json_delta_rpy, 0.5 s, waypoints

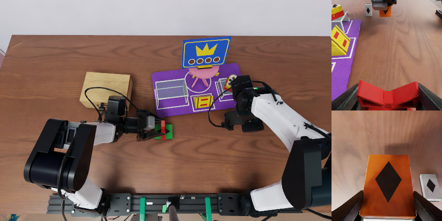R 283 -303 85, 0 -50 -87, 100 -1 0, 44. L 265 45 83, 2 -97 -26, -100 -2 0, 50. Camera 67 36 793, 35 -1 -94, 0 -100 1

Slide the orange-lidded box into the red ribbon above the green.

{"right": {"position": {"x": -2.6, "y": 90.2, "z": -5.1}, "rotation": {"roll": 32.0, "pitch": 3.0, "yaw": 6.0}, "grip": 0.00}, "left": {"position": {"x": 0.2, "y": 0.0, "z": 0.0}, "rotation": {"roll": 0.0, "pitch": 0.1, "yaw": 0.1}, "grip": 0.09}}
